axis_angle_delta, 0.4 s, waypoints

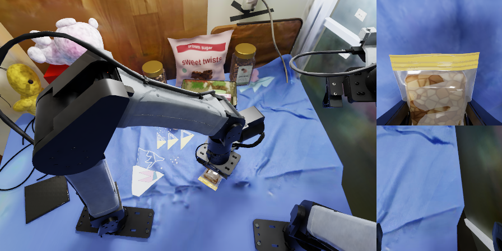R 236 -310 237, 38 -13 -92, -6 -99 11, 98. L 159 -34 21, 0 -1 -100, -51 -86 1, 47. Camera -76 -2 542, 60 10 -79, 10 -99 -5

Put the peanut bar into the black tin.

right position: 0.1 -0.1 0.0; rotation: 0.61 0.21 -0.76 0.3; gripper: 9.8
left position: 4.6 1.2 6.3; rotation: -0.11 -0.20 0.97 5.3; gripper: 0.3
